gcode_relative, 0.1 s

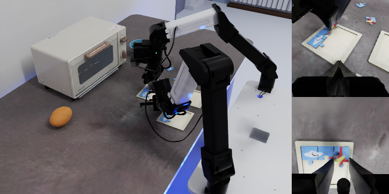R 415 -47 25, 11 -8 -99, 10 -99 9, 28. L 334 34 15, 50 -65 -57, -80 -60 0, 0. Camera -95 876 758, 40 -69 -61, -86 -51 0

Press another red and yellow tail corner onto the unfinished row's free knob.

T1 G91 G1 X-1.0 Y-0.3 Z-1.2 A0.3 B-2.8 C0.3 S17.7
T2 G91 G1 X0.0 Y0.0 Z0.0 A0.0 B0.0 C0.0 S0.3
